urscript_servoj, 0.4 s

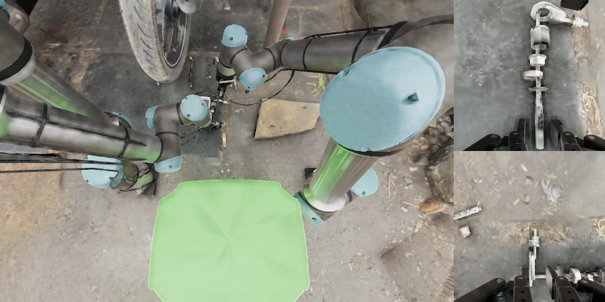R joints 123 -69 107 -136 -81 -49, 407 57 83, 3 20 -98, -99 13 0, 25. L joints 10 -87 145 -152 -76 106, 259 106 32, 26 -3 -96, -9 -100 1, 34. Camera -103 1 769, 31 2 -95, 3 -100 -1
servoj([2.1425, -1.2008, 1.8645, -2.3684, -1.4128, -0.8528]) # right
rq_move(182) # right
servoj([0.1719, -1.5228, 2.5297, -2.6500, -1.3180, 1.8457]) # left
rq_move(155) # left

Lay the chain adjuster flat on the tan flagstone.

rq_move(183) # right
servoj([0.1726, -1.5299, 2.5297, -2.6474, -1.3191, 1.8465]) # left
rq_move(255) # left
